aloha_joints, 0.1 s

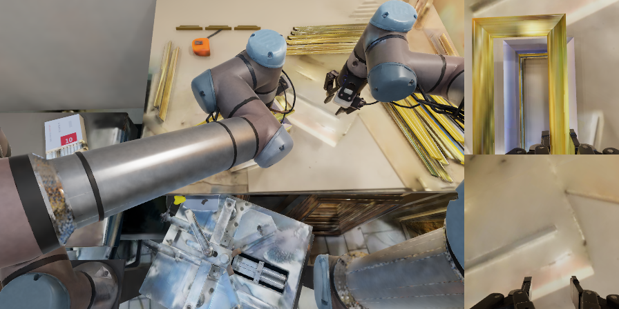R joints 82 -81 112 -121 -90 -128, 517 -328 112, 0 1 -100, -87 -50 0, 48. L joints 32 -66 93 -118 -90 -177, 445 -71 105, 0 0 -100, -87 -50 0, 24. Camera 82 5 750, 39 -1 -92, -1 -100 1
[0.565, -1.147, 1.627, -2.060, -1.578, -3.083, 0.27, 1.424, -1.408, 1.953, -2.116, -1.574, -2.229, 0.54]

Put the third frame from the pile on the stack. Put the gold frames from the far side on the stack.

[0.542, -1.150, 1.684, -2.113, -1.578, -3.106, 0.00, 1.423, -1.409, 1.953, -2.116, -1.574, -2.229, 0.54]
